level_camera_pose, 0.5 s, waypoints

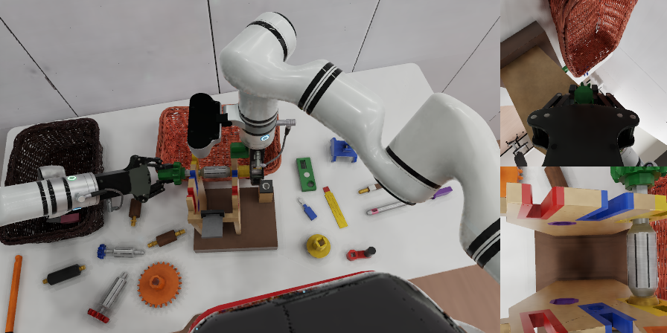R 10 612 301, -1 100 1, -5 -2 100, 35. L -168 616 294, 77 48 43, -3 -64 77, 22. Camera 792, 0 89 45, 100 0 0
R502653325499600501495498600035 L458654323577548543497436577022

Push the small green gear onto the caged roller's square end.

R502653325498600501495498600000 L460654324577548543497436577019
